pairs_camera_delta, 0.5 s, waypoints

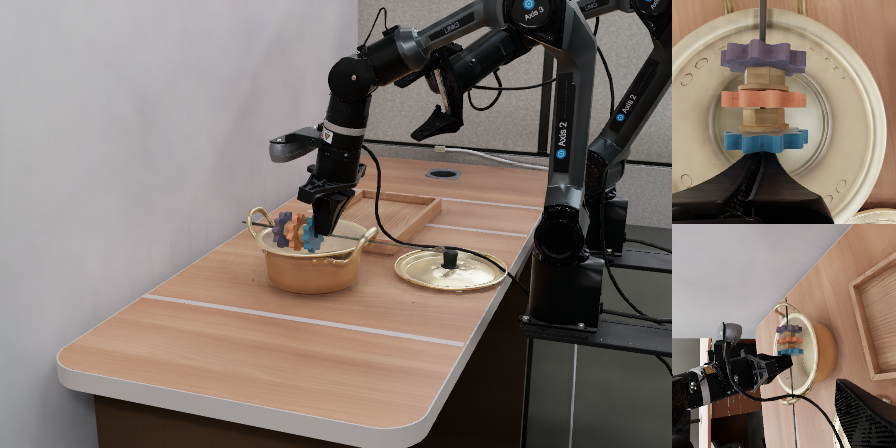R 116 -180 1383, -77 57 -29, 30 72 63, 99. L -17 3 1269, -19 90 40, 46 -28 84, 3. Camera 484, 0 -95 -31

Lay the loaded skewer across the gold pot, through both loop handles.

R: position x=+0 y=+0 z=+0 rotation rx=+0.0 ry=+0.1 rz=+0.0 grip=+1 | L: position x=-6 y=+1 z=+3 rotation rx=+0.2 ry=+0.2 rz=+0.0 grip=-3
